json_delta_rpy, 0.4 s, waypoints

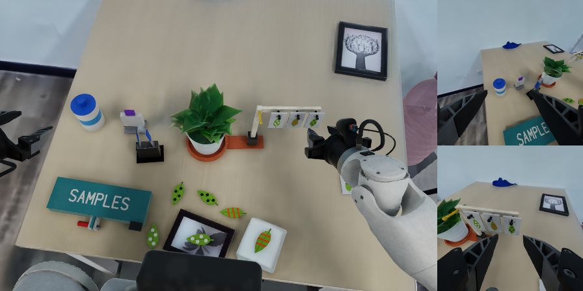R 471 -212 180, 75 30 -59, 33 -94 -6, 45. L 356 415 285, 77 -29 -57, -34 -94 1, 80. Camera 20 -25 988, 43 6 -90, 13 -99 0

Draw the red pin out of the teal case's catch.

{"right": {"position": {"x": -5.4, "y": -1.6, "z": 2.3}, "rotation": {"roll": -0.2, "pitch": 0.1, "yaw": 0.0}, "grip": 0.56}}
